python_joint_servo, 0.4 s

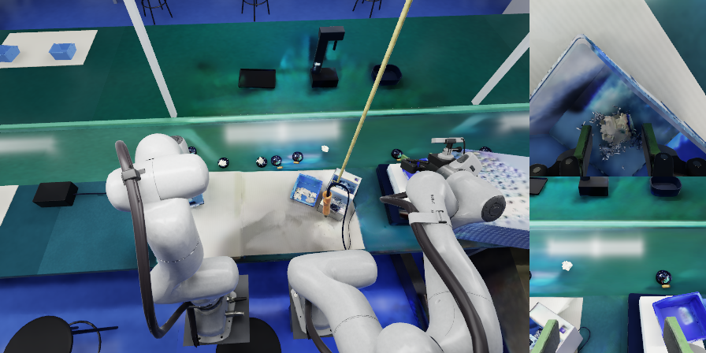R joints 3 -57 -57 -152 -1 154 -53, 352 -546 390, 84 1 -55, 1 -100 0, 86. L joints 6 16 8 -139 5 150 -134, 456 323 35, -9 6 -99, 58 81 -1, 44. Camera -178 6 1176, 52 -3 -85, -6 -100 0
right.servo_j([0.051, -0.988, -1.000, -2.661, -0.021, 2.688, -0.928])
right.gripper.move(0.086)
left.servo_j([0.104, 0.275, 0.134, -2.424, 0.095, 2.614, -2.341])
left.gripper.move(0.044)

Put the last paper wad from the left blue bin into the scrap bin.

left.servo_j([0.107, 0.304, 0.134, -2.424, 0.093, 2.638, -2.339])
